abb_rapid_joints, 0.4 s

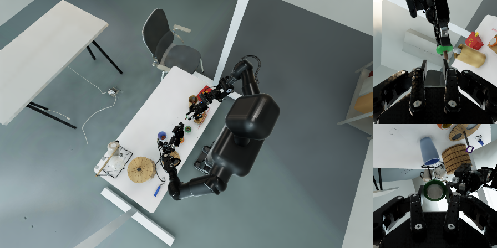R joints 79 -48 -33 107 -85 -24 7, 337 -77 235, 41 81 -42, -78 55 29, 43. L joints -36 24 -21 -67 26 -48 -23, 345 4 248, 20 -98 4, -38 -12 -92, 33. Camera 147 261 1297, 16 -25 -95, -85 -53 0
T_ROB_R: MoveAbsJ [79.2,-48.4,-33.0,106.8,-85.2,-24.3,7.1], vmax, fine, tool0;
T_ROB_R: g_MoveTo 43.5;
T_ROB_L: MoveAbsJ [-35.8,23.6,-21.4,-66.7,26.5,-47.8,-22.6], vmax, fine, tool0;
T_ROB_L: g_MoveTo 33.1;

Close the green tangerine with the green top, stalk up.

T_ROB_R: MoveAbsJ [75.4,-49.2,-29.8,106.0,-87.8,-28.5,9.0], vmax, fine, tool0;
T_ROB_R: g_MoveTo 38.8;
T_ROB_L: MoveAbsJ [-36.6,24.0,-19.5,-66.9,25.9,-47.3,-23.9], vmax, fine, tool0;
T_ROB_L: g_MoveTo 31.7;
